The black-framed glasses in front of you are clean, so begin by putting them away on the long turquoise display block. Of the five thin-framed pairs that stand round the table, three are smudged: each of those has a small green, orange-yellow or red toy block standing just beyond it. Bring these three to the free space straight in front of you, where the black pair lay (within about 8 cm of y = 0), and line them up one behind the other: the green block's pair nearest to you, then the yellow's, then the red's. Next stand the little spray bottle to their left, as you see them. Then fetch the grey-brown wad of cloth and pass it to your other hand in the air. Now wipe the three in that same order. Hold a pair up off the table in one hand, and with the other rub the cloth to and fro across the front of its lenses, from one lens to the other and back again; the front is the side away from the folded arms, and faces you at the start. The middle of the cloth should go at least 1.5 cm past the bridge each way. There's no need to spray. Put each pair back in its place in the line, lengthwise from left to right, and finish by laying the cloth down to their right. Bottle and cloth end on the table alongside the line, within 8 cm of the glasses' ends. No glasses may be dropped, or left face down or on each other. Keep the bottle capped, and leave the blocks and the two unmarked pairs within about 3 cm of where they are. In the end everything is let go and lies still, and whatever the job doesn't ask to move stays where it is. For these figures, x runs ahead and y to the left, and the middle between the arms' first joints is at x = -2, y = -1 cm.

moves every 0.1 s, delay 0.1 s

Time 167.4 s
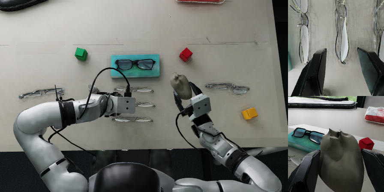C579 R538682292461524589592500540053e576651225 L487709287531594515494518402040e437645265

L498509499499500500460
L498505499499500500460
L498503498499500500475
L497503497499500501494
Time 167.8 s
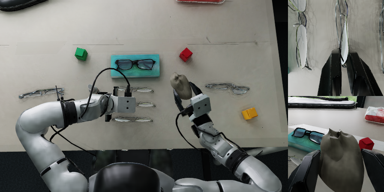C579 R538682292461524589592500540053e576651225 L487711288532594515494518402007e437647265

L498503497499500501494
L498503497499500501494
L498488496
L498473494
L500470493
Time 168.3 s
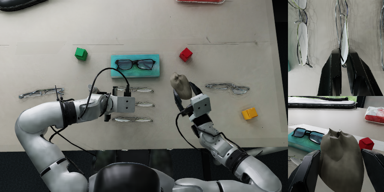C579 R538682292461524589592500540053e576651225 L486709288530594516494518402007e437646265

L505468498499497499494
L506467503500494499494
L509470515501488499494e508493505
L511477523501484499494e514499509
